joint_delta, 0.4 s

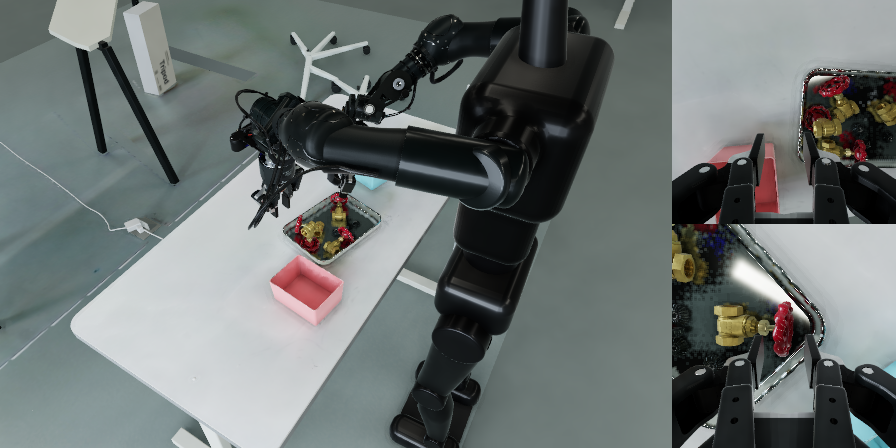R joints 76 -3 -13 58 -54 38 -30, 413 -75 64, 19 8 -98, 50 -86 2, 34. L joints -92 16 16 -57 29 -54 33, 448 158 172, 10 -7 -99, -23 -97 4, 35. Camera -94 826 956, 36 -61 -70, -87 -49 -2

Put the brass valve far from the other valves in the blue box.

R485531485438479506541466 L500500500500500500500499
